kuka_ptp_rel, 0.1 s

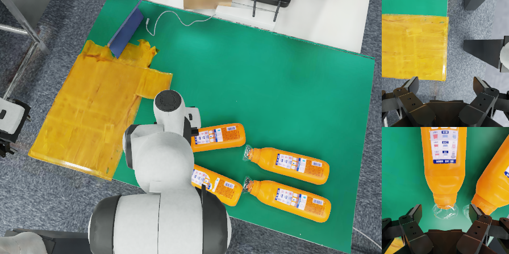R joints 8 18 5 -137 -3 155 40, 488 -133 114, 0 0 -100, -94 -35 0, 74. L joints 0 -41 0 -154 -1 112 46, 326 243 375, -1 -1 -100, -100 2 1, 85. Camera 169 -266 1223, 32 7 -95, 23 -97 0

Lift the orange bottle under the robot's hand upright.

R: PTP_REL {A1 0.32, A2 1.15, A3 -0.28, A4 0.42, A5 -0.71, A6 0.65, A7 0.38}
R: GRIP(74.0)
